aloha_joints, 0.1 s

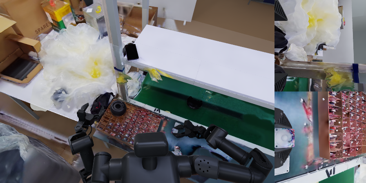R joints -109 -108 138 -133 -41 20 30, 320 -246 46, 31 59 -74, 89 -45 1, 44. L joints 3 14 34 -144 7 62 -43, 485 337 250, 93 -26 -26, -28 -96 -3, 108. Camera -156 47 1299, 57 -1 -82, -5 -100 -2
[0.045, 0.249, 0.586, -2.506, 0.131, 1.087, -0.754, 1.00, -1.897, -1.883, 2.416, -2.319, -0.714, 0.347, 0.522, 0.41]

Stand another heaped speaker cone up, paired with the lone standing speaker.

[0.045, 0.249, 0.586, -2.506, 0.131, 1.087, -0.754, 1.00, -1.862, -1.853, 2.449, -2.256, -0.711, 0.254, 0.499, 0.31]
